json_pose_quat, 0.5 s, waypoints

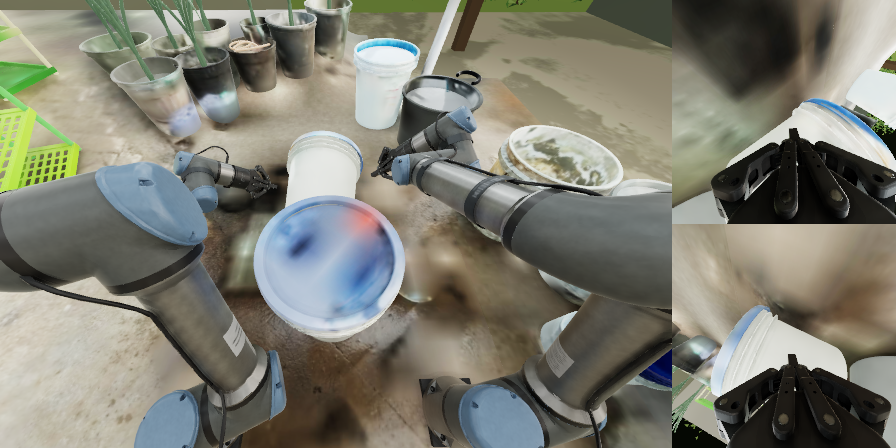R 673 -150 217, 17 63 -76, -90 -22 -39, 0. L 703 239 129, 34 -67 -66, 77 -21 61, 0. Camera 76 -1 767, 57 -1 -82, -1 -100 0
{"right": {"position": [0.673, -0.150, 0.217], "rotation": [0.328, -0.773, 0.531, 0.114], "gripper": 0.000}, "left": {"position": [0.703, 0.239, 0.129], "rotation": [0.409, 0.777, 0.477, -0.031], "gripper": 0.000}}

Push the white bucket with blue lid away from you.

{"right": {"position": [0.704, -0.130, 0.196], "rotation": [0.354, -0.731, 0.562, 0.158]}, "left": {"position": [0.738, 0.220, 0.097], "rotation": [0.431, 0.743, 0.510, -0.052]}}
